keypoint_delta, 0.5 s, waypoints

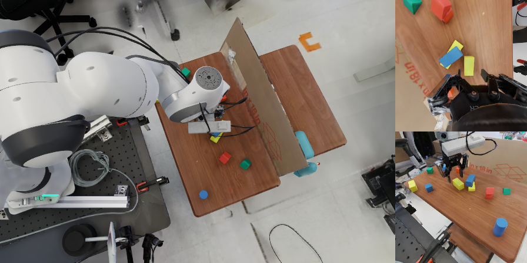R 28 985 310, -1 100 -1, -100 -1 -6, 63. Camera 1029, 0 97 25, 100 0 0

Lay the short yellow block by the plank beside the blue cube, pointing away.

R503523500506500501497501501
